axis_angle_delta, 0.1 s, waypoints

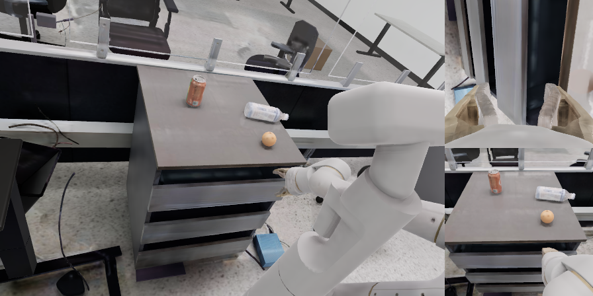R 345 -114 -17, 60 1 -80, 80 1 60, 67. Camera -208 510 700, 65 -41 -64, -29 -91 29

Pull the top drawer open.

position: 0.5 0.1 -1.2; rotation: 0.56 0.78 -0.27 1.0; gripper: 6.6
